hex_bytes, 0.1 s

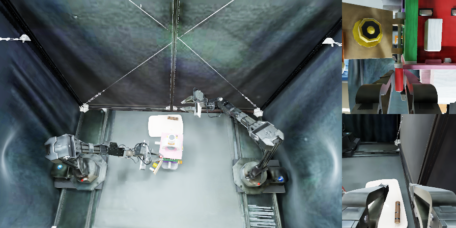R 88 1044 568, -91 39 13, 13 -4 99, 33. L -29 1083 272, 98 17 -10, 10 0 100, 9. Camera 1254, 2 90 44, 100 -2 0

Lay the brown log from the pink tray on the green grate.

6C78088837FB7F17FE7B5800800800800800800FFF
